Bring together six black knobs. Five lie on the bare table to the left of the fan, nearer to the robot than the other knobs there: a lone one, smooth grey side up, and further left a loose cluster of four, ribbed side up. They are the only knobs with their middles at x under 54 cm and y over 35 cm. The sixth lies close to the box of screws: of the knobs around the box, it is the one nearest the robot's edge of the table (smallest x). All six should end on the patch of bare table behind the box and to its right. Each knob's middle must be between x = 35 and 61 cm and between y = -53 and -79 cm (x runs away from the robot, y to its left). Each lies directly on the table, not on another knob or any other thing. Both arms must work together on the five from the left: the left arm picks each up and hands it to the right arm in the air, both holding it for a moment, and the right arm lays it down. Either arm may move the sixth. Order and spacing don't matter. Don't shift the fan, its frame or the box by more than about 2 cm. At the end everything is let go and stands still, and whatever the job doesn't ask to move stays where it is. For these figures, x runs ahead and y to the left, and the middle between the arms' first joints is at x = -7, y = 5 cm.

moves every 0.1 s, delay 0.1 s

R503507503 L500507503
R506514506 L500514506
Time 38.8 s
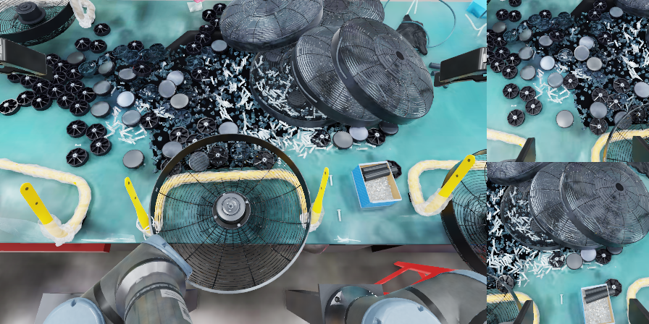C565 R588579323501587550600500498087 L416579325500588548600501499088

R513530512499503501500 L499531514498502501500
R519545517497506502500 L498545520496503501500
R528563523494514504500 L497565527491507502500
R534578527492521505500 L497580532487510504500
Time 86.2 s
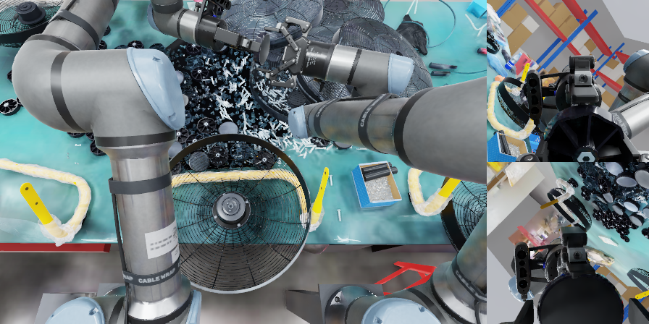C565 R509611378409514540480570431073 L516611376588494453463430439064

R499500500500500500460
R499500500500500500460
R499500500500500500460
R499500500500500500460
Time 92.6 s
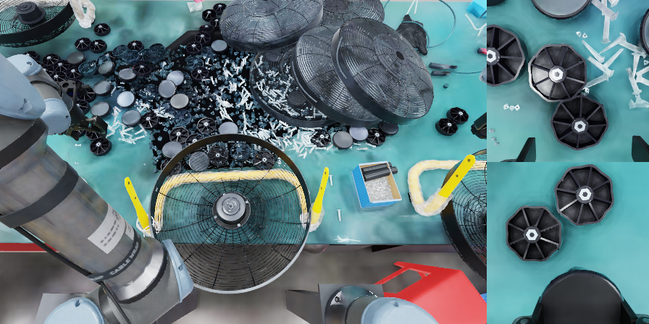C565 R707689369500600501600500509066 L374691360500600500600500509087

R500540495499501500490 L500539498
R500545495 L500541498
R500543495 L500539498
R500536496 L500532498
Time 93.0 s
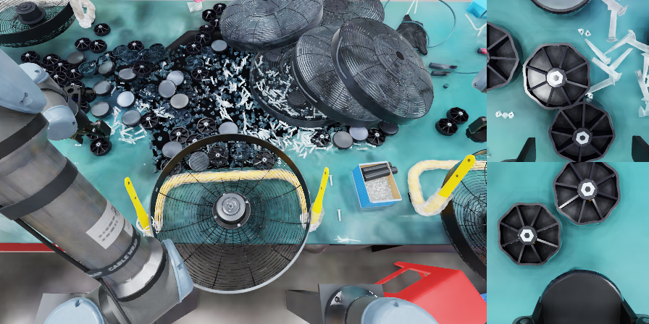C565 R707697368500600500600500509066 L374699360500600500600500509087

R500529496 L500526498
R500521497 L500518498
R500514497 L500512498
R501509498 L500507498
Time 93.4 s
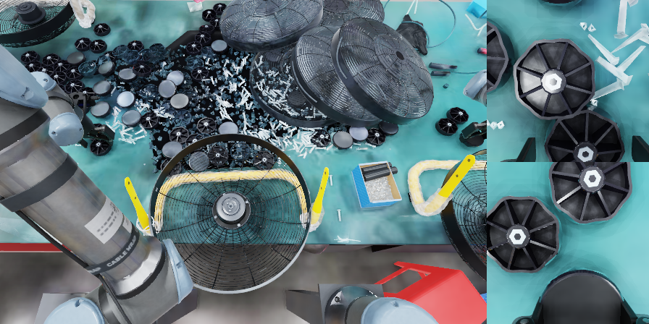C565 R707702368500600500600500508066 L374705360500600500600500509087

R501507498 L500505498
R501505498 L500503498
R501504498 L500502498
R501503498
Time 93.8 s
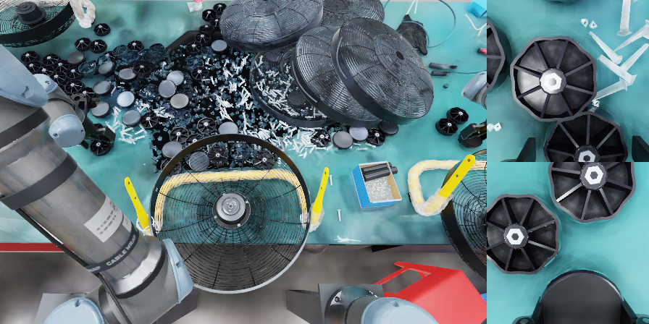C565 R707703368500600500600500508066 L374706360500600500600500509087

R501502499
hold
hold
hold
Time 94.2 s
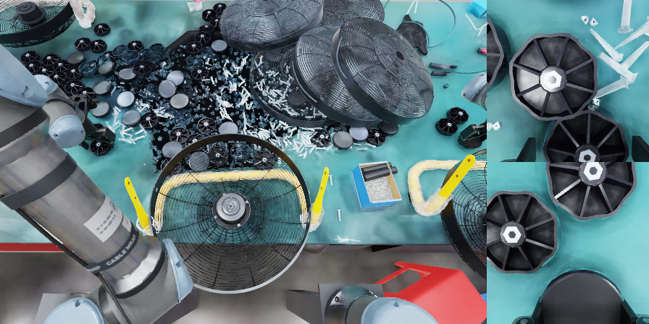C565 R707704367500600500600500508066 L374706359500600500600500509087

hold
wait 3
R499499500500500500522 L500499501500500501460
R499499500500500500522 L500500501500500501460
R499499500500500500522 L500500501500500501460
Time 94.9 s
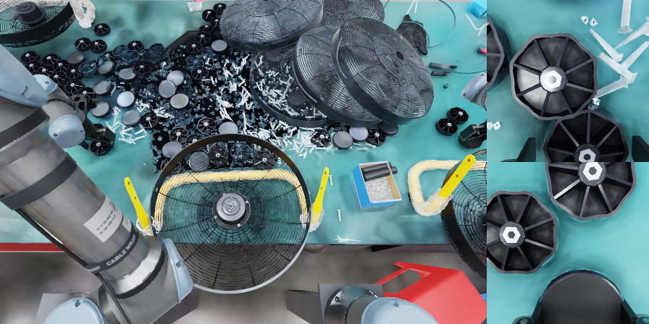C565 R707704367500600500600500508066 L374706359500600500600500509087

R499498500500500500522 L500501501
R499498500500500500516 L500501500500500500460
L501501500500500500460
L501501499500500499460
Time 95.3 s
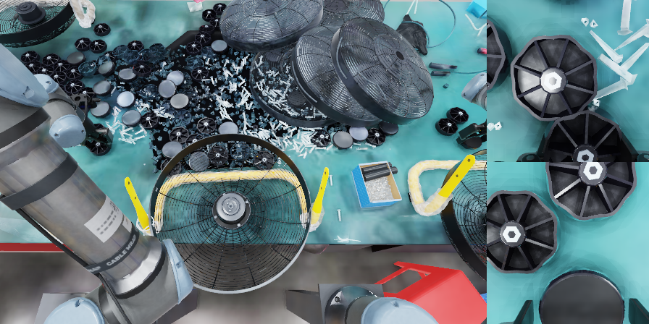C565 R707704367500600500600500508087 L374706360499600500600501509063

L501501499500500499460
hold
hold
hold
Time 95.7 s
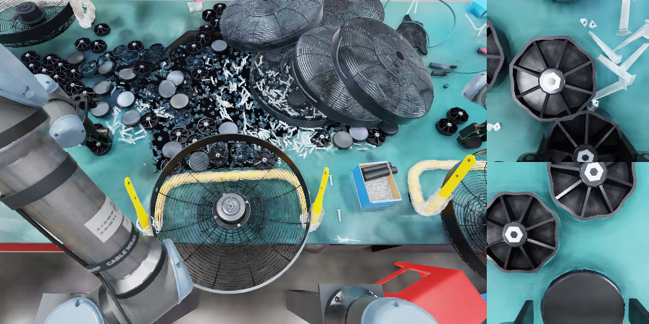C565 R707704367500600500600500508087 L374706360500600500600500509063

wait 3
L500497499
L500494498
L500494498
L500494499
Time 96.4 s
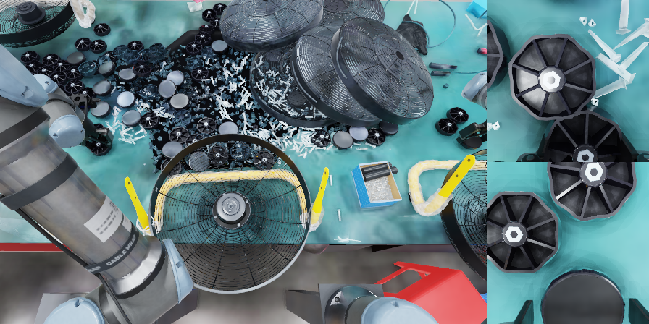C565 R707704367500600500600500508087 L374706359501600500600499509063

L499495501
L499496501
L499497501
L499498501
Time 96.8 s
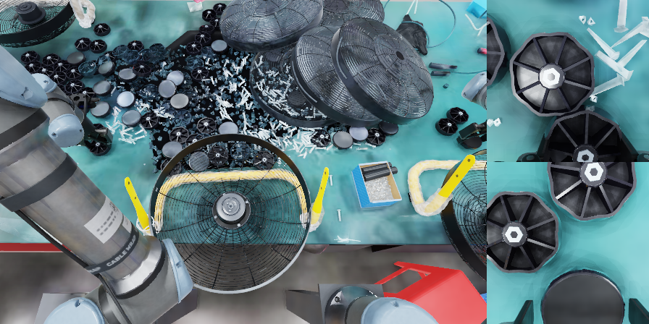C565 R707704367500600500600500508087 L374705359501600500600499509063

hold
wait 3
R500491500 L500494501
R500481500 L500487501
R499459500 L501477501
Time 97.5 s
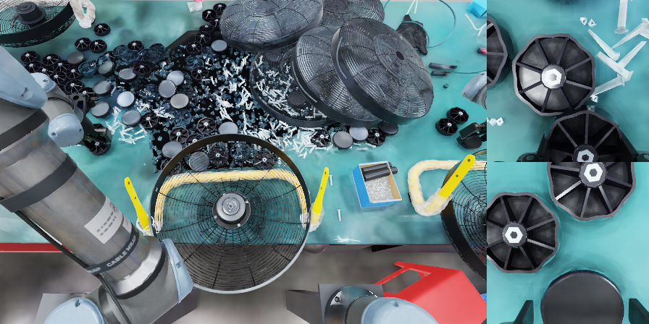C565 R707703367500600499600500508087 L374704359500600500600500509063

R498437500 L501469500
R492416500502502500500 L503459501
R485401499503503500500 L504451501
R471394499507508501500 L509439503499505497490
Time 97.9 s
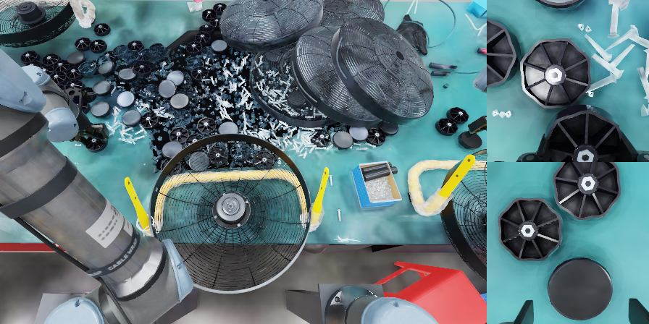C565 R706688367500600500600500507087 L374696360500600500600500509063

R459392497510512502500 L514428504498508494490
R443397496515519504500 L525419508495517487490
R431402495520524506500 L534413511493523481490
R419411494523529510500 L545415514492531474490
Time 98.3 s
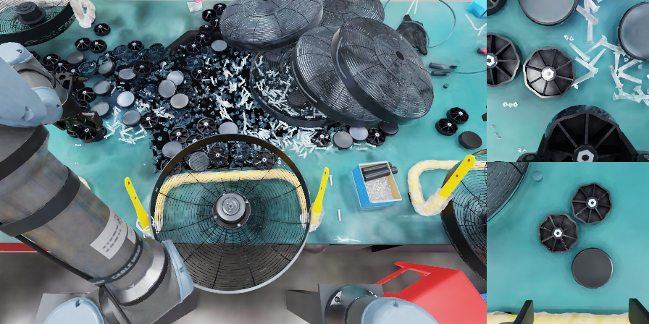C565 R696663367499600509600502496087 L378679361507600497600493500063

R410419494526532513500 L553418516491536469490
R403427493527533518500 L561425518492538464490
R397434493527533522500 L566430520493539462490
R393440492525531527500 L572438522494538459490
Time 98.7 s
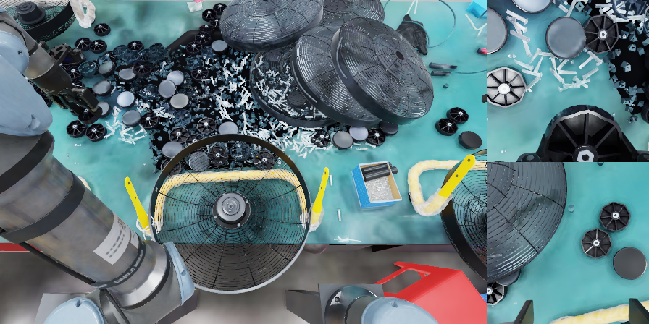C565 R674644365493595532594517471087 L391660366530594484590467472063

R389445492523528531500 L576442524495536457490
R387449492521525535500 L581446526496534455490
R385453492519523538500 L585448527496532453490
R383456492515519541500 L591451527497528452490
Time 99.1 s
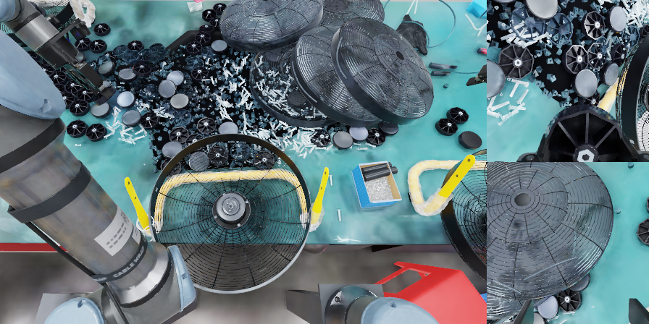C565 R648631364480583552577546456087 L409646372554578468561438451063

R382459493513517543500 L594452527498525451490
R381462494509513545500 L598455525498521451490
R381464494506510546500 L600457524499517451490
R380466496502506547500 L603460521499512453490
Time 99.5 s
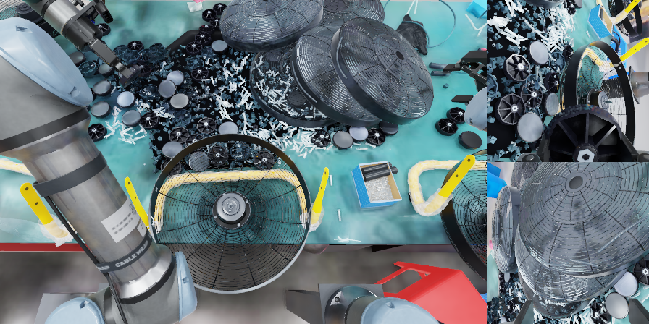C565 R620621363461566564548574454087 L432634378572551453519420443063

R379468496500503547500 L604461518499508454490
R379471498496499547500 L606464514499503457490
R378474500493496547500 L606466511499500459490
R378479502489492546500 L607468507499496463490
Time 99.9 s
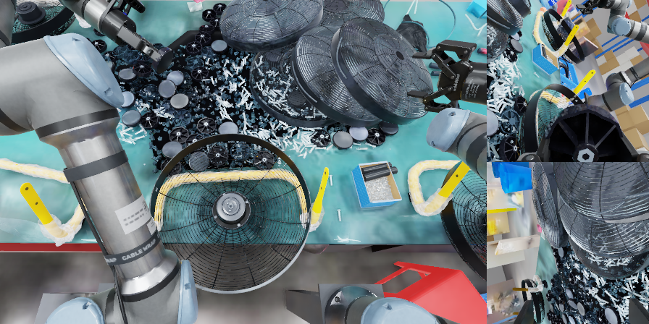C565 R591613363440546566515587452087 L457625383583521448485419443063

R378481504486489545500 L607470503499493466490
R378485508484486540500 L607473497499491472490
R379488511483485536500 L607475492499490476490
R384492515485486529500 L601479486499490483490
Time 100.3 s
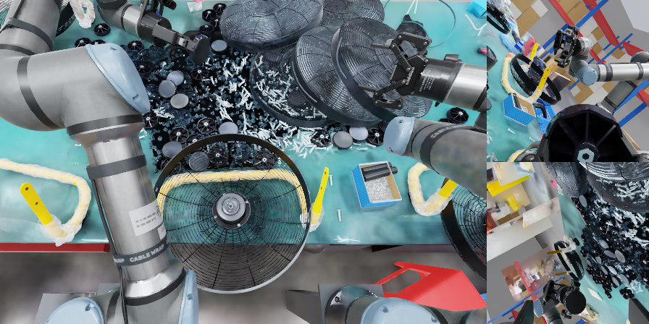C565 R562609364421528555489581443087 L483617383588497453466426442063

R389496518487488523500 L595482482499491487490
R402500519490491516500 L582484480499494492490
R414502520493493511500 L570487479499496495490
R432503518496496506500 L555490481500497497490
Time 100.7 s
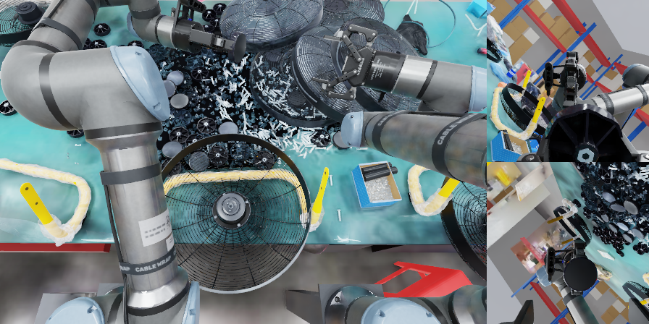C565 R536608369412518545481572433087 L505613380590487459463429440063

R447504516498498504500 L543493484
R465503512 L529495489
R478502507 L518497493
R488501504 L509498496
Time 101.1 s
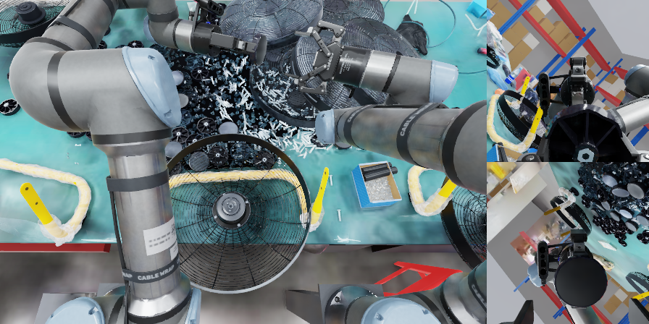C565 R525609372411516543480570432087 L515611376591486460463430439063

R494501502 L504499498
R497501501 L502500499
hold
hold
